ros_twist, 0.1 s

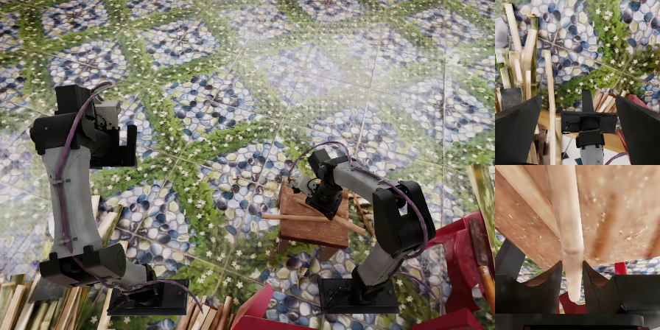R 242 -255 296, -6 -3 -100, 86 -51 -4, 24. L 269 359 573, 46 1 -89, 3 -100 0, 87. Camera -138 34 1217, 53 -1 -85, -1 -100 1

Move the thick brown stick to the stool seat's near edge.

right_twist: {linear: {x: -0.078, y: 0.025, z: 0.002}, angular: {x: 0.01, y: 0.01, z: 0.71}}
right_gripper: {position: 0.019}
left_twist: {linear: {x: 0.000, y: 0.000, z: 0.000}, angular: {x: 0.00, y: 0.00, z: 0.00}}
left_gripper: {position: 0.087}
